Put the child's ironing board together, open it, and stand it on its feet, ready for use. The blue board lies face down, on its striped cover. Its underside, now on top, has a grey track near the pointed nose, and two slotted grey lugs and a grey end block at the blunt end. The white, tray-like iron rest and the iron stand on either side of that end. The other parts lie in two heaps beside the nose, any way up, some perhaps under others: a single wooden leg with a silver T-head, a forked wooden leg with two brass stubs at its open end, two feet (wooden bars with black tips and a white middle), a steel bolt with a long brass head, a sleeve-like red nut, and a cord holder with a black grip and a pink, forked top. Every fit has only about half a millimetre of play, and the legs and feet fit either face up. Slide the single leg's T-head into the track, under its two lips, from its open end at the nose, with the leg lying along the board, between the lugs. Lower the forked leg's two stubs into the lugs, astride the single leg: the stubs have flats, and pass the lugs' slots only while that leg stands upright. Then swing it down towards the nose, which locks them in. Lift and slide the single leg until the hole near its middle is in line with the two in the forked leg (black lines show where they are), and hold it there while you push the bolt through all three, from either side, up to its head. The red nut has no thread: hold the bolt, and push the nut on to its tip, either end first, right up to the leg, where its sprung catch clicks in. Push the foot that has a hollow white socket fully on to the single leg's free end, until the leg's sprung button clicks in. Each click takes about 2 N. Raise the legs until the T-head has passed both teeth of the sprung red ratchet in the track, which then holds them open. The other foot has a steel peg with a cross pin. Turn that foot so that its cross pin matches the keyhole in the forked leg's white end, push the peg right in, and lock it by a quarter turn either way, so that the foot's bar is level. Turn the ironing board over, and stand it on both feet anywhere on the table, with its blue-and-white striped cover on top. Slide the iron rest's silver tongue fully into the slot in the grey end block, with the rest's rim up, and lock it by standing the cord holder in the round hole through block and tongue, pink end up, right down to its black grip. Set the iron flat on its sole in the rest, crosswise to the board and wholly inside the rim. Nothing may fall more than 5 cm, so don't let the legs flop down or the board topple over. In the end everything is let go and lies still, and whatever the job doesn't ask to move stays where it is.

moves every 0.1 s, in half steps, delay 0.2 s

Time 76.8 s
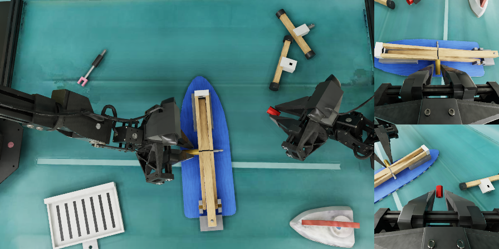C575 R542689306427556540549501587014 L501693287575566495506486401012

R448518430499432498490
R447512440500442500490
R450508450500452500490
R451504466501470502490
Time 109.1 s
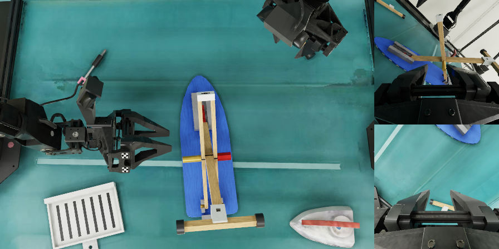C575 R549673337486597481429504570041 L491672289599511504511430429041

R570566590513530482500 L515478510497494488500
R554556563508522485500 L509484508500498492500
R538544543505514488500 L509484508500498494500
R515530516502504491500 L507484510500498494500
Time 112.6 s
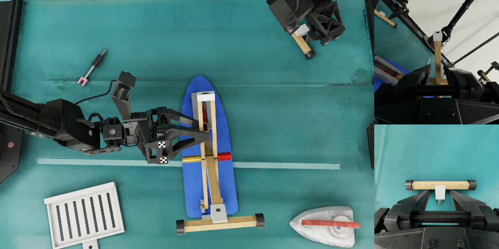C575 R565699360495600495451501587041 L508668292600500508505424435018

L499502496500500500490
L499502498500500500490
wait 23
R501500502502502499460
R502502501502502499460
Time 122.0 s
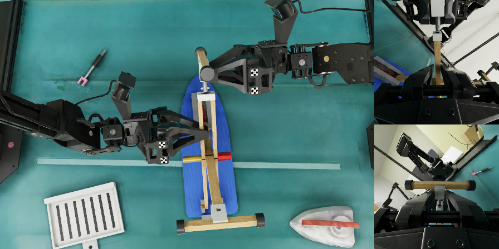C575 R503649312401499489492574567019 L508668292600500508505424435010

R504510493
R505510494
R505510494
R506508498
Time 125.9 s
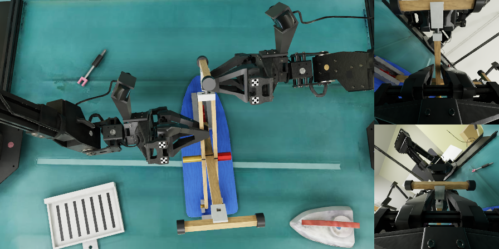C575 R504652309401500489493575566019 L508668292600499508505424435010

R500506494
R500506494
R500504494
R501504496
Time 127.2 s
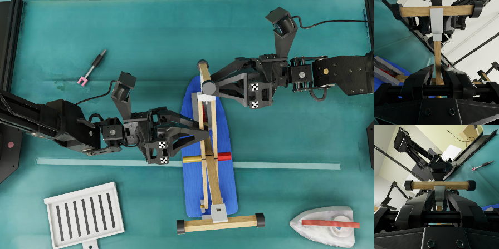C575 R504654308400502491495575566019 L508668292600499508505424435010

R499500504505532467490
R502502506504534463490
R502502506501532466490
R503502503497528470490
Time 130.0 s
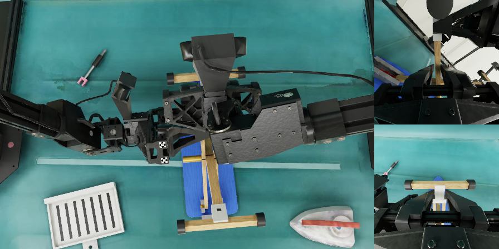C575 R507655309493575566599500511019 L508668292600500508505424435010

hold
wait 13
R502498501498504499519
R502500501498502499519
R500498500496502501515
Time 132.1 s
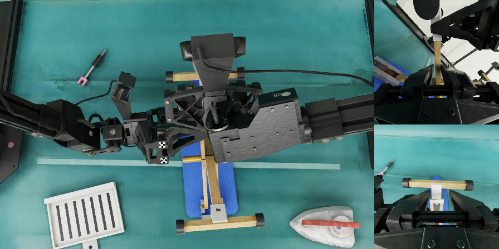C575 R509656309496576565600498509037 L508668292600499508505424435010

R496490499
R497490497
R499476488
R500464479
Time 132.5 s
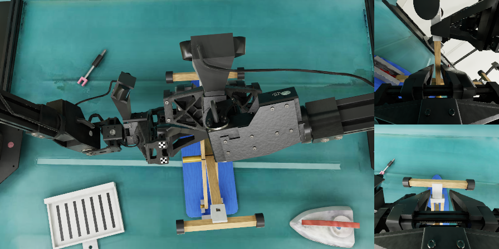C575 R508656309495577564600499509037 L508668292600499508505424435010

R506456469507494502500
R511452466511490503500
R523462470524472503494
R536480479535460504494
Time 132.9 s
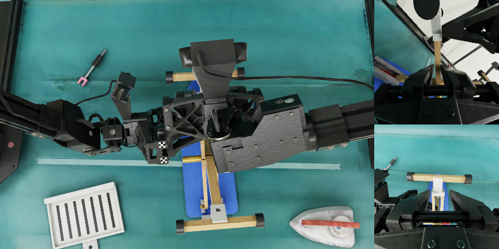C575 R508652304494576565599499511037 L508668292600499508505424435010

R544500487543446504500
R549512490547440505500
R549516490551436504500 L500496500
R550520492551436504500 L499490498
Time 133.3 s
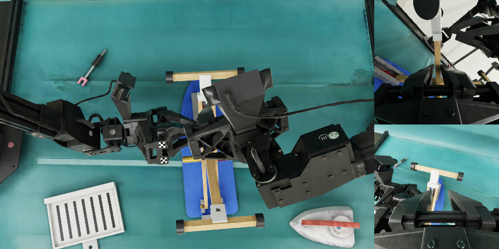C575 R514650300474561574593497536032 L508668292600499508505424435010

R547520488551434504500 L500472500
R545522489553434503500 L500458500
R532524489553434503500 L500440500
R521530488552436501500 L500424500498500494490
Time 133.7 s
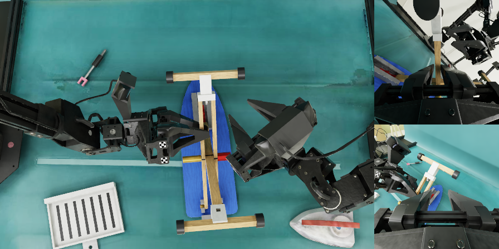C575 R522652297442537573573485566032 L508667292600502508507424435010

R511536486552436499500 L501416502500498492490
R502538485552438501500 L501418502500498492490
R499544488550442500500 L501432502500500492490
R499546488549442498500 L501440498499500490490
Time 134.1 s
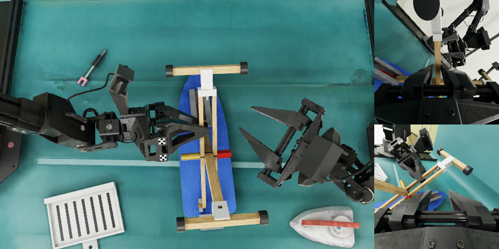C575 R523656294416515552544465582032 L507660292600504508508425435010

R500544487546444499500 L502452499499500490490
R502544487541446498500 L504458499499500490490
R504544484537448500500 L504464501499500490490
R508546483535450498500 L504464501497500490490
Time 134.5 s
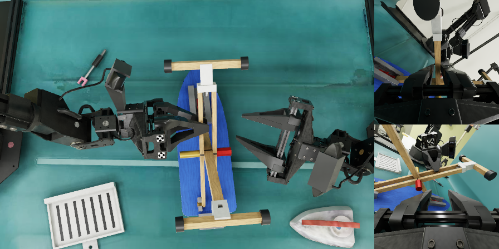C575 R521661291402502522517441579032 L507656292600504508509425435010

R511538488524462497500 L504464501499500490490
R512530492516472497500 L504464499499500490490
R513522494508486498500 L504468501499500490490
R511516501503496497500 L504476501498500492490
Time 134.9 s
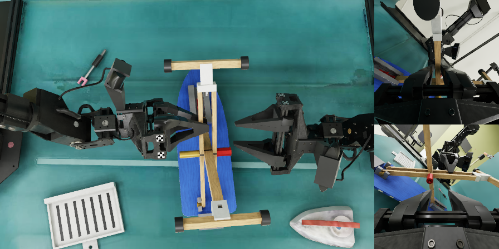C575 R520665288400498496498426567032 L507655292600504508508425434010

R509512504 L504484501
R509510504 L502494501
R510510505 L502496499
R510510505
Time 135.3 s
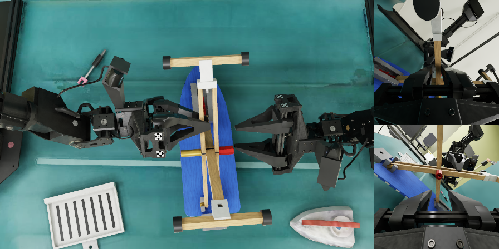C575 R520666287400499491495423564032 L507652291600501508506424435010

R508510506
R506508505
R505504503
R504502501
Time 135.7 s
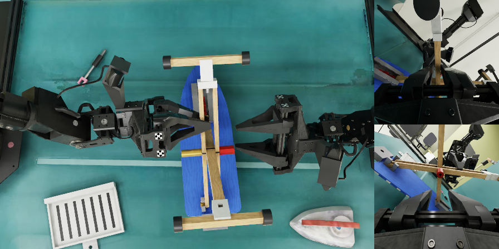C575 R521667288400499491495424564032 L508652291600500508505424435010

hold
hold
hold
R494500502
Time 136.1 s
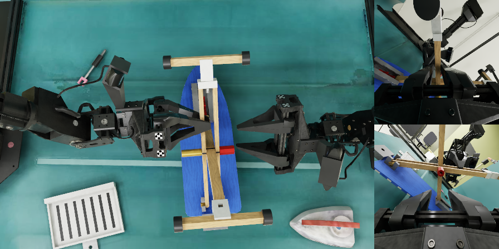C575 R521668288400500491495424564032 L508652291600500508505424435010

R487498500
R477500498498500499500
R464498498
R453496497
R450496494
R447494490498498501500
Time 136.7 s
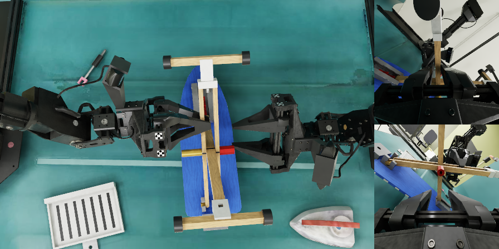C575 R518668289400501492494425565032 L508652291600500508505424435010

R447494488
R454492491
R460492491499498502500
R473492493
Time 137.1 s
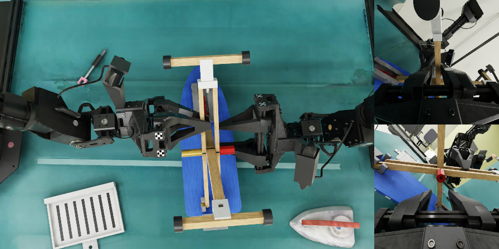C575 R511668288400502492493425566032 L508652291600500508505424435010

R481492491
R487492491
R489492491
R489492491
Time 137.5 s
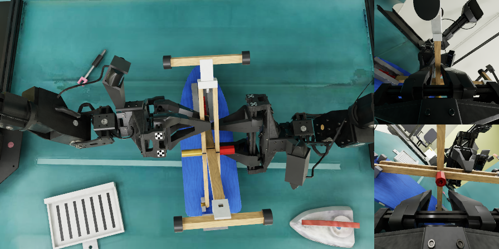C575 R508669288400502493493426566032 L508652291600500508505424435010

R490490493
R492494494499498502468
R495496497498498501468
R497496497500500500482
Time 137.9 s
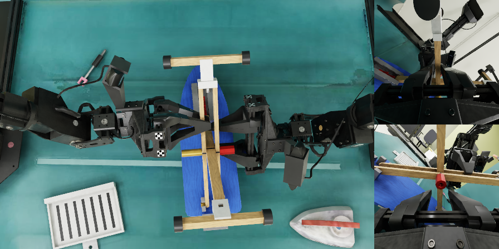C575 R507668288400502492493426567025 L508652291600500508505424435010

R500498500500500500489
R499498498500500500489
R500496500501500502489
hold
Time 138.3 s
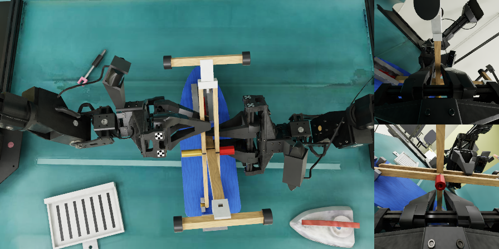C575 R506668287400502492493426567011 L508652291600500508505424435010

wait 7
L500500500500500500522
L498502499500500500522
L500502500501500502517
L500510500
L500512500
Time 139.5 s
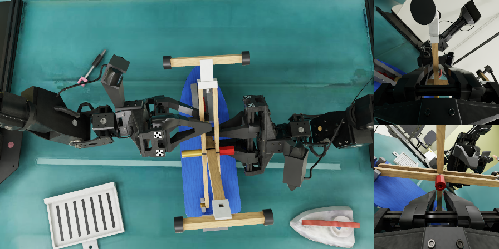C575 R506668287400501492493426567011 L508650291600499508504424435029

L500510500
L500506500
L498506499
L496506499
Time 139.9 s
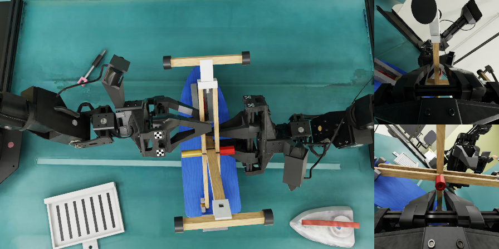C575 R506668287400501492493426567011 L508651291600500508505424435030

L477504498
L460504497
L436504496
L422504491
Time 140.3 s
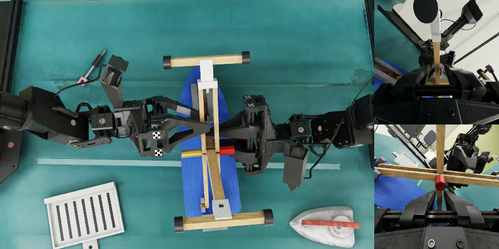C575 R506668287400501492493426567011 L506651292600500508505424435030

R499492496491500498490 L413502488
R497486497480500497490 L411506488
R496468493460502497490 L413514486500504508500
R495452489443502496490 L413524482501506516500
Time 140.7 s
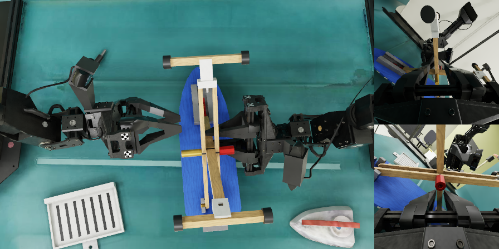C575 R506668287400502492493428569011 L493650291600499508505424436030

R494438487430504495490 L416544468502514535500
R492426488428504496490 L417564458502520549500
R492422486426504497490 L416578449506526563500
R489420484424504497490 L415590444511530572500
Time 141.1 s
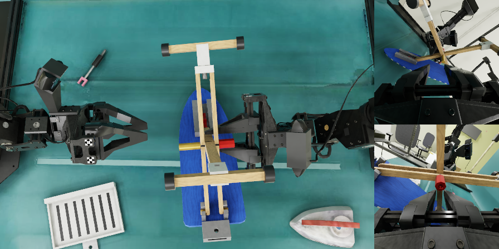C575 R506661286400503492492459591011 L479653287599511503510424436030

R487430485425504499490 L413590446516532575500
R486442487425504499490 L412592449521532577500
R487458485425504499490 L418584455527530578500
R485470486425504499490 L427570457530532575500
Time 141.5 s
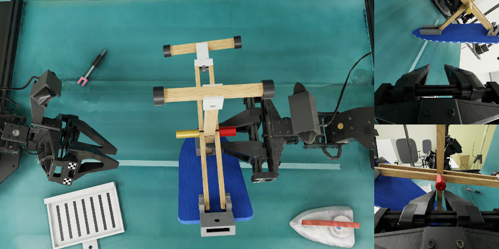C575 R506650283400503493493508599011 L465665277586549488527435429030

R485484486425504499490 L433560463535530571500
R485492486427504500490 L436556465537530570500
R485502486427504500490 L444552471541530567500
R485508484427504500490 L449546475539528564500
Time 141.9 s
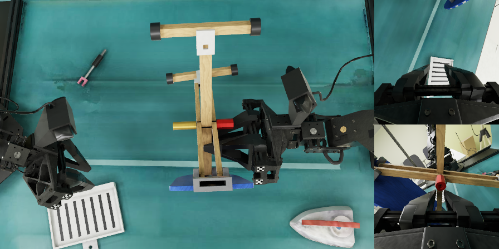C575 R505648281400502495497555583011 L452676270554583487534464413030

R485506484427504499490 L462534484533520549500
R484500482427504500490 L472526489525514534500
R485494484427504500490 L485516498516508518500
R485492484428504502490 L494510500509502510500
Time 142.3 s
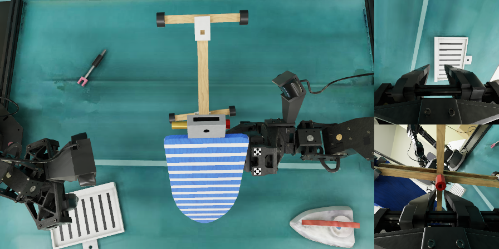C575 R504650279400502497500589546011 L444682265523597499527493404030

R485496484430502502490 L496508501504500505500
R484496482427502500490 L496508501
R484504482429502500490 L496508501
R484510482427504500490 L497508503
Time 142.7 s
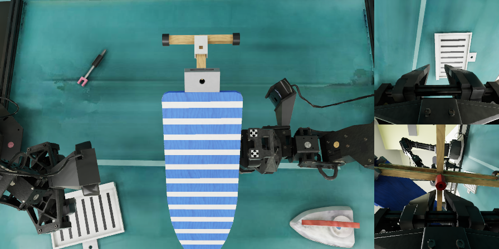C575 R503650276400501499501600498011 L443683265519598503525498403030

R484524482430504504490 L498506501
R486538481432502503490
R487544485451502502490
R490544488465502502490
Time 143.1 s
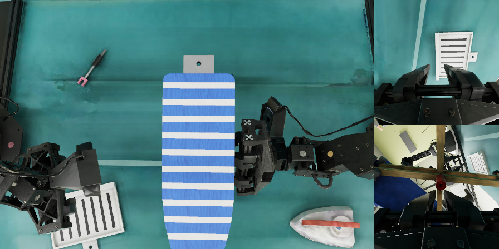C575 R502654273400501501501587451011 L442684265517598503525499403030

R491534490484500503490
R492528494
R492518494505500503490
R493512496505500503490
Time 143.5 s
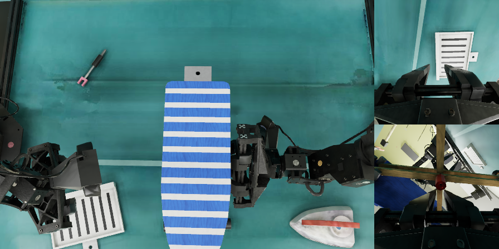C575 R501661272400501502500574433011 L442684265517598504525499403030

R494510495
R495510497
R495508497
R495508497
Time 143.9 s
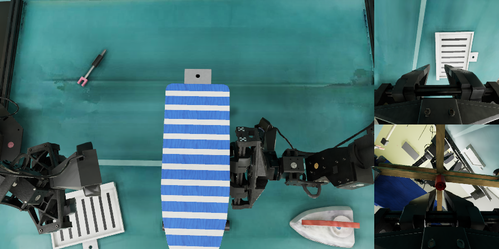C575 R501663272400499502498575434011 L442684265517598504525499403030

R494506500
R496508499
R496506499
R498504501
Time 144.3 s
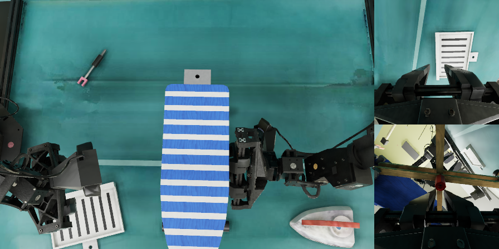C575 R500663271400499502498575434011 L442684265517598504525499403030

hold
hold
hold
hold
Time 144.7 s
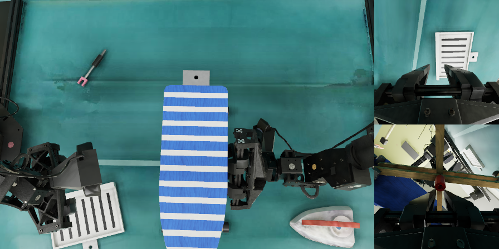C575 R500664271400500502499576435011 L442684265517598504525499403030

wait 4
L502506499
L502514499
L501532502
L499548502
L495554506
L493554506
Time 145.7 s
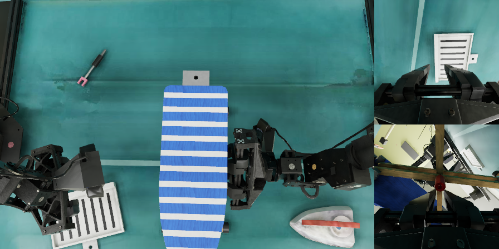C575 R500664271400500501499576435011 L443687265518598503525499403030

L493546506
L493538506
L493526506
L492520507
